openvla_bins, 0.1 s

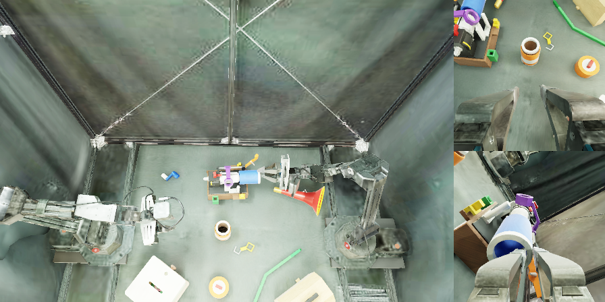R 130 83 1212, -100 2 1, -2 -83 -55, 8. L -180 237 1018, 64 28 72, 14 88 -46, 24. Camera 1245, 1 -45 -89

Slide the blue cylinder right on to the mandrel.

126 129 128 128 128 128 14 128 128 128 128 128 128 125
